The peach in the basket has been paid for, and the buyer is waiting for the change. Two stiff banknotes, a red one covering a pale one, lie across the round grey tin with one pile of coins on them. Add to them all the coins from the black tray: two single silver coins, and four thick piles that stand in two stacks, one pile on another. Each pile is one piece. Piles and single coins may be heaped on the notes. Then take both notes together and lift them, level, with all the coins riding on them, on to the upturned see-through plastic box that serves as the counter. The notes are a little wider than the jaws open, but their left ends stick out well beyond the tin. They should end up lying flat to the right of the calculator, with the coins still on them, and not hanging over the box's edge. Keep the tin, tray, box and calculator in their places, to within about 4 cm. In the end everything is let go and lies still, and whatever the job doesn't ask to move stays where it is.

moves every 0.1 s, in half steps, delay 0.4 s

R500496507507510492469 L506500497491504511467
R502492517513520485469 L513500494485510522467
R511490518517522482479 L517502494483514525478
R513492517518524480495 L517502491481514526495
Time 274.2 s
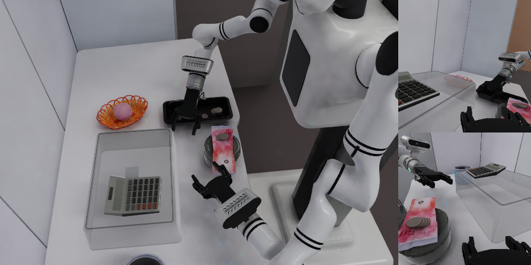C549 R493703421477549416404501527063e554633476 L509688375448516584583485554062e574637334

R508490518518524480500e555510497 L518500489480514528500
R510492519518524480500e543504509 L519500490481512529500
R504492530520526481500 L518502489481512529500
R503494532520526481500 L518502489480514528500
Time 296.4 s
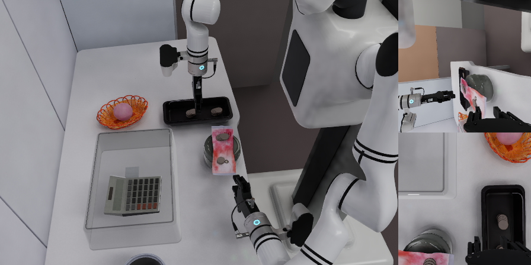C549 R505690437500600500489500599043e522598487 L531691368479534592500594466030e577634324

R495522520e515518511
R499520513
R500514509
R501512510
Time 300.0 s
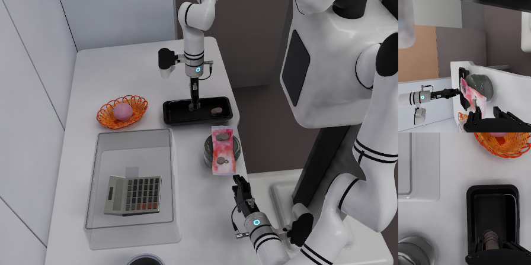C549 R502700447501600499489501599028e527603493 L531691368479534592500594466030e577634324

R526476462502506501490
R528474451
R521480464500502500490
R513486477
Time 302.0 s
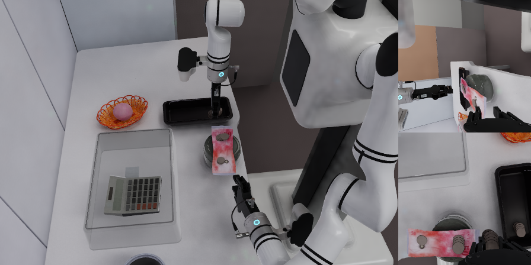C549 R518685424500600500500500600027e522606477 L531691368479534592500594466030e577634324

R517502429
R518502428
R518500428
R521502427
R520504424
R513502452
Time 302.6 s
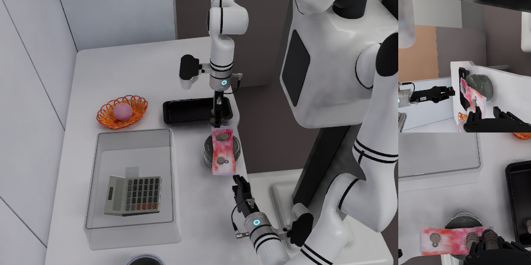C549 R520686416500600500501500600027e521606469 L531691368479534592500594466030e577634324

R509508473
R504516481
R504524484
R502528492e498494492
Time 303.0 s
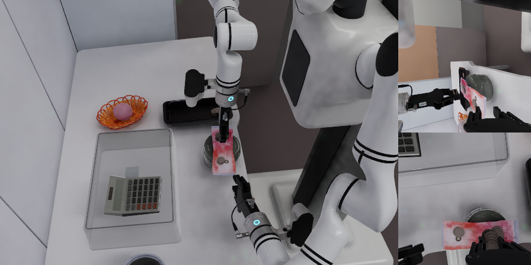C549 R523686401500600500500500600027e521607454 L531691368479534592500594466030e577634324

R501526498e495490497
R497518498
R496510500500500500514
R498504499500500500511
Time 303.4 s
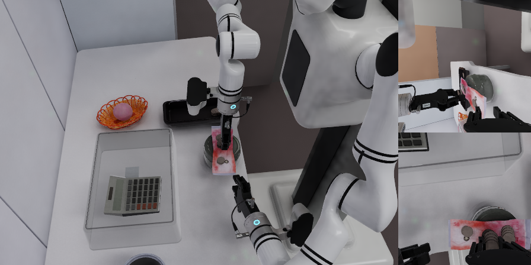C549 R524689398500600500500500600027e522608451 L531691368479534592500594466030e577634324

R500502500500500500508
hold
hold
hold
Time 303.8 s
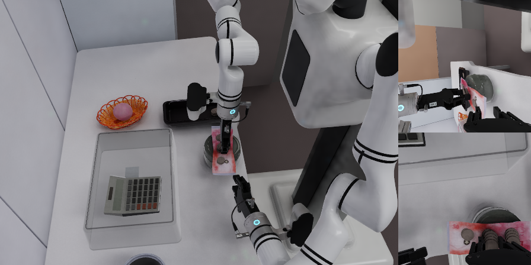C549 R524693398500600500500500600033e522607451 L531691368479534592500594466030e577634324

R500484500
R500466500
R497454510
R495456520e479468516
R492474546502498501500e482478540
R490490566502494501500
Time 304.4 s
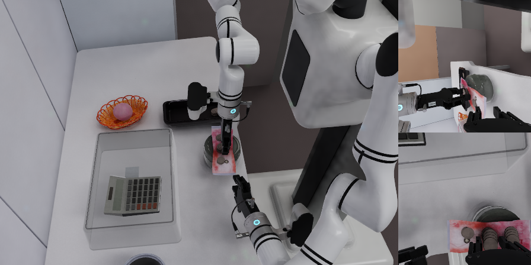C549 R525692398500600500500500600037e522606451 L531691368479534592500594466030e577634324

R494500575
R494500575500498500500
R493502577
R491504580502498501500
